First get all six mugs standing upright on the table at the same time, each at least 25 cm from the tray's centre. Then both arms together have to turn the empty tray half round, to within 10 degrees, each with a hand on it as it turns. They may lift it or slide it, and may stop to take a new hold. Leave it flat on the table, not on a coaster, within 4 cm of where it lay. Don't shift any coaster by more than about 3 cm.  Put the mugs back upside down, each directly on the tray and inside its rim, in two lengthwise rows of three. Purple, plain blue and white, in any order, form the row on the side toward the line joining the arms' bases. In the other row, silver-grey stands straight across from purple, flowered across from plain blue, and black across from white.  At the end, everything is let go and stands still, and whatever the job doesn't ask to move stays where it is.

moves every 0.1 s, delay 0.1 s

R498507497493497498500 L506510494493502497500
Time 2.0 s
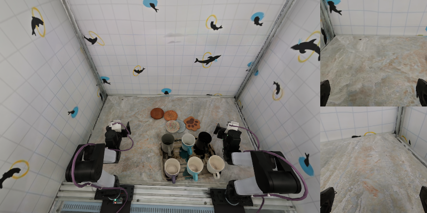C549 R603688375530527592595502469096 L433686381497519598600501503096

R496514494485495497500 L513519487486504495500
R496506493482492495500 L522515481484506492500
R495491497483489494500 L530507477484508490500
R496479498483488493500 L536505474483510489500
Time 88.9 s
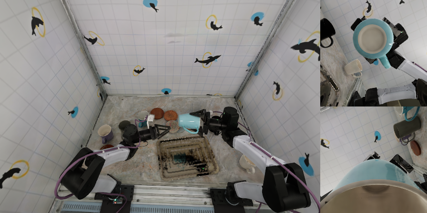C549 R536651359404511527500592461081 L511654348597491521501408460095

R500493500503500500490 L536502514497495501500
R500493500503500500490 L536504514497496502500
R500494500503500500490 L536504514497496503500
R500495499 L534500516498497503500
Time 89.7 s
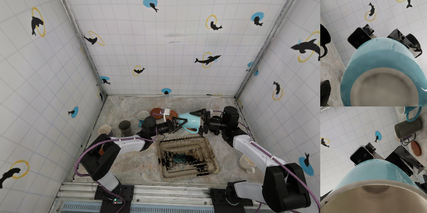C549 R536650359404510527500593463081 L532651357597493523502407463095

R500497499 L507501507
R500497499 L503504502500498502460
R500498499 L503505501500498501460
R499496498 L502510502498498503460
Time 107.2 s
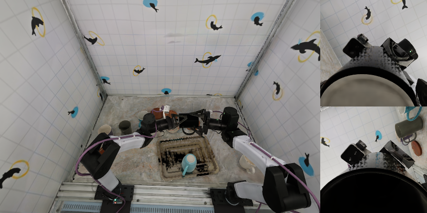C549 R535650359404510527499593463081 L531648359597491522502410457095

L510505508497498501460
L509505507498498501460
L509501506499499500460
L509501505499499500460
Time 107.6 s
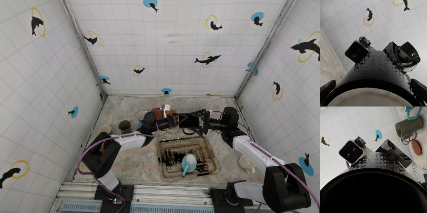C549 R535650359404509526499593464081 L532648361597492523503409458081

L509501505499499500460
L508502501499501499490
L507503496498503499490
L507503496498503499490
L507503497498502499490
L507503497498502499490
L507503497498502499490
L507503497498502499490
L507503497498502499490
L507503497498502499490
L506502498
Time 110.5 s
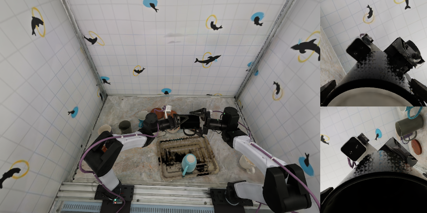C549 R536650357404510524501594465096 L533650359598493521502408461081

R553510499499506494500 L465520498500493519490
R561511492503514489500 L466517495502492525490
R560516480505518485500 L470520494503492529490
R552529465501520478500 L474520495505493531490
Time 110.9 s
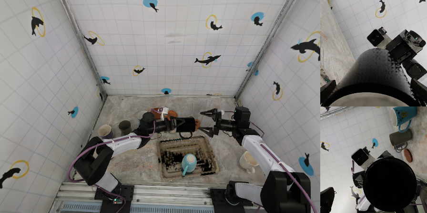C549 R552650358408516535504595470096 L527655357597509523517409462081

R548541461497522473500 L476514497508494531490
R547552459491522467500 L477503498511497531490
R549558457487522464500 L479494496514500531490
R551559455483519461500 L480491492514504532490
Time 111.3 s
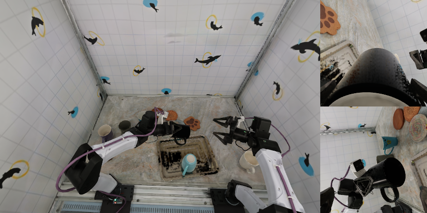C549 R568652348425531559524595479096 L522665355588539525546419463081

R553554453481516459500 L479493491514507534490
R554549451478512458500 L478495490513511536490
R554548447475509459500 L477500491512513538490
R553547444470505460500 L478507491509517539490
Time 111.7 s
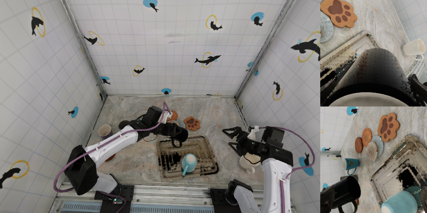C549 R587662337462563568557574463096 L519663351573564523565445448081

R553545442466501462500 L477514490507519540490
R551542441462497466500 L476516490506521540490
R550540441459495470500 L475515490506523539490
R544539443458493477500 L480515494507524535490
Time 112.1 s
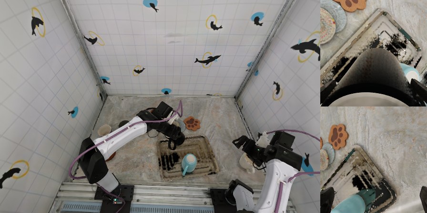C549 R604670326494586551577537448096 L518669349549586515568473432081

R540536445458492482500 L484516497507524532490
R530529452463493489500 L486529499505521527490
R522523458468494494500 L487541499503518522490
R511516466476496498500 L483547497501512517490
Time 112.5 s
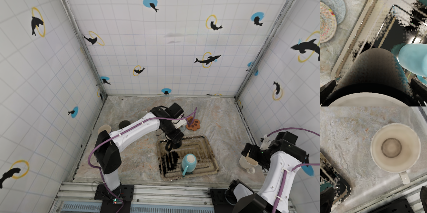C549 R615678317506597525584508446096 L519678348530595511555492417081

R503511471482498500500 L480551496500507513490
R505500487492499498500 L481542498500504508490
R510493501500500495500 L486531502501502505490
R508494500500501497500 L492519506503501502490
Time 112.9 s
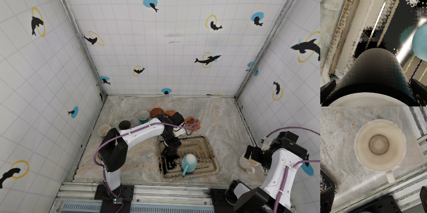C549 R618678316510597521586502449096 L516692345521597506551494414081

R505499496 L493514507503501502490
R500504491495502501500 L491513505502501502490
R498505488494502502500 L490515504501501503490
R497505488494502502500 L488516501500501504490
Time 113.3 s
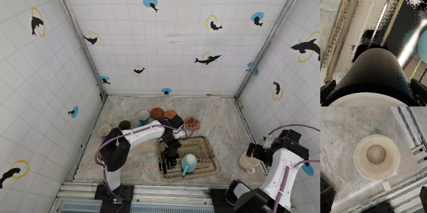C549 R621676318514596526586501449096 L516697346523597508551495414081

R497506487493502503500 L487516501500500505490
R497506488493502503500 L486511501500500505490
R497506488493502503500 L487506501500500504490
R497506488493502503500 L485505503501500506490
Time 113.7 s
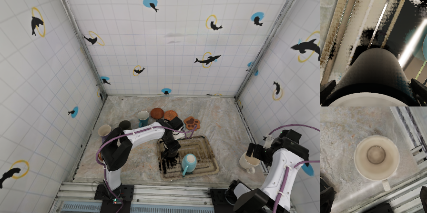C549 R621676318515595526586501449096 L516700346523597508550495414081

R497506488493502503500 L484505505502500507490
R497506487493502503500 L484505505502500507490
R497506487493502503500 L484505504501500507490
R497506488493502503500 L484505502500500507490
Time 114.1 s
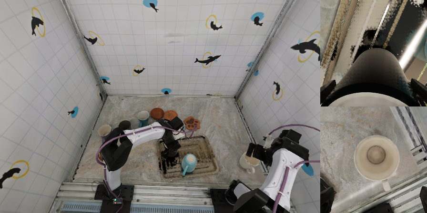C549 R621676318515595526586501449096 L516700347522597509551496414081

R496506488493501503500 L484505502500500507490
R496506488493501503500 L484505502500500507490
R496506488493501503500 L484505502500500507490
R496506488493502503500 L484505502500500507490
R496506488494502503500 L485505502500500506490
R496506489494502503500 L486505500499500506490
R496506490494501503500 L490504498499500504490
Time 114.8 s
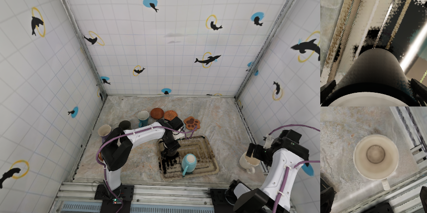C549 R621676318515596526586500449096 L515701348520597511550499413081

R496506490494501503500 L490503497498499504490
R496506490494501503500 L490503497498499504490
R496506490494501503500 L490503497498499504490
R496506490494501503500 L490503497498499503490
R496505491495501503500 L491503497498499503490
R497504493496501503500 L491503497498499503490
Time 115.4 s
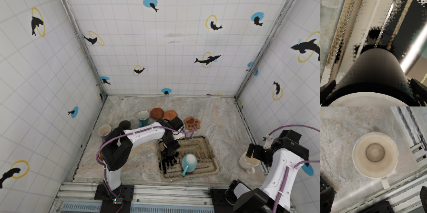C549 R620676317514596524586500449096 L515701348520597511550500413081

R499503496498501502500 L491503497498499503490
R499502498 L491503497498499503490
R499502498 L491503497498499503490
R499502499 L491503496497499503490
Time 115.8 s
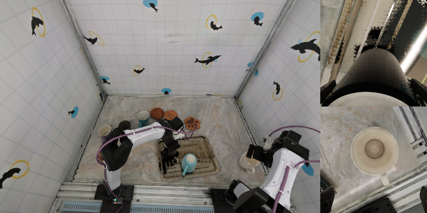C549 R620677316513597522585500448096 L515701348519597512550501413081

R499502499 L492503496497499503490
R499501499 L492503496498500503490
R499502499 L492503496498500503490
R499501499 L492503496497499503490
R499502499 L492503496497499503490
R499502499 L492503496497499503490
L492503496497499502490
R499501499 L493503496497499502490
R499502499 L493503496497499502490
L493503496497499502490
L493503496497499502490
R504513506501501499500 L489499499498499501490
R509525513503501498500 L486494501499499499490
R509534515503502499500 L486494500
R510535517503502498500 L490494498
R511531519504503498500 L497494497500500499516
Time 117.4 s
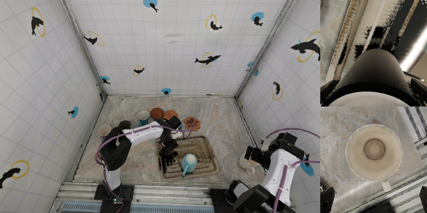C549 R621684316512597521585501448096 L512701349518598512551501414081

R511531520505502498500 L499494496500501498516
R511531519504502498500 L499494496500500498514
R510531520504502498500 L502492499501500497500
R509529521504502498500 L501476497500499496500
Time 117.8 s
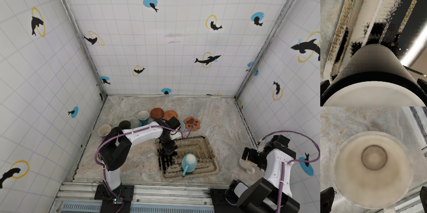C549 R623694320512597521585501448096 L510702348516598510551500414095

R510529521504502499500 L499462494499499497500
R508526518503502499500 L505437498502494488500
R507524516502502500500 L515415506506489478500
R504516513 L516415508507482468500
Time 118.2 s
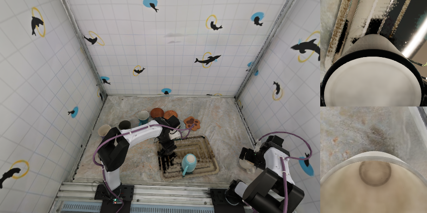C549 R625702323511597520585502448096 L508696347515599508553499415095

R502510509503501499500 L515426505505478462500
R500505506503501499460 L514442501501477459500
R499505504502501500460 L517453501499478457500
R499504503501501500460 L522454504500480453500
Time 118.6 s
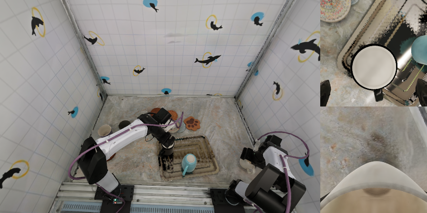C549 R626704325511597521585502448079 L506679347537591518568486428095

R499504503501501500460 L525449507501482450500
R493491496498501503460 L525444507502485448500
R487478490495502505490 L525438508503487446500
R487451497500504505490 L523437507504491446500
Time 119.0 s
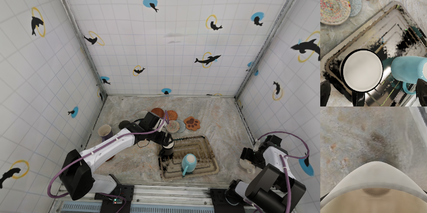C549 R625704325510598520585502448079 L506676346561575525573458447095

R491428507507506503490 L521436505504494446500
R480419519520509503490 L519434503505498448500
R463422524529511507490 L517432501506501450500
R441440524534510517490 L515431499508504453500
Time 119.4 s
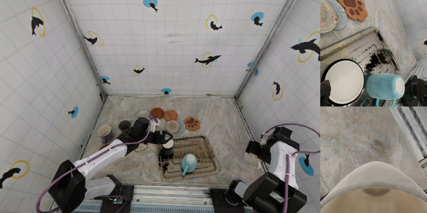C549 R624684328513595527583505444079 L507672347581550531559429461095

R431452525537509524490 L512431496509507455500
R430458529537506530490 L510433494510509459500
R429461532537503533490 L508437493510511462500
R431460536535499537490 L507445492509512467500
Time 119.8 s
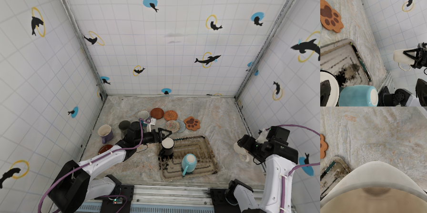C549 R603670333498582558574539446079 L509665348593519532530411465095

R432454539535496539490 L505452490509512472500
R433448539533491541490 L504456490510511477500
R432444537531487542490 L503461490510510481500
R431440534527482542490 L501465490510508485500
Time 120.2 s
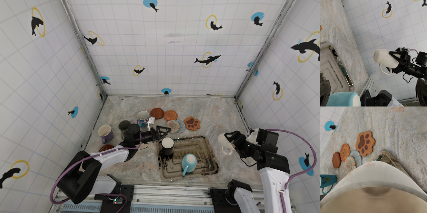C549 R586665340475564572560569459079 L510662349596504527514406468095

R429438530525478542490 L501469489510507489500
R429436526521474541490 L501470489511506491500
R429436522518470541490 L501473490510506493500
R431440519512467538490 L501476490510505494500
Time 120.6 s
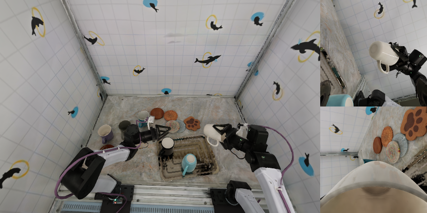C549 R567656348444539573534591477079 L510660349597499525507406467095

R432442514509464535490 L500477491509505494500
R436444510507464530490 L501477491509504494500
R440444505507464527490 L501477492509504494500
R450445503508468522490 L501478492509504494500
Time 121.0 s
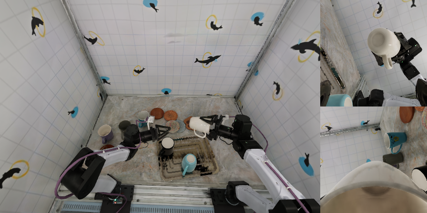C549 R546654358415520548507596473079 L510659349597498525507406467095

R458444502510472518490 L501478492509504494500
R473449496513480512490 L501478492509504494500
R483457491514486509490 L501478491509504495500
R491484487502490505490 L501478491509504495500
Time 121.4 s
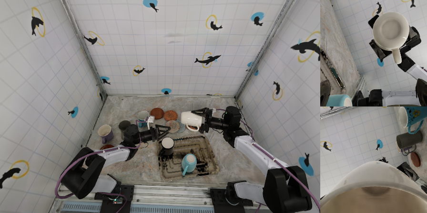C549 R538648362407510534500596472079 L510659349597498525506406467095

R493509487490492502490 L501479491509504495500
R493511489490493501490 L501479492509504495500
R494507490493494502490 L501479491509504495500
R494499490498494502490 L501479491509504495500
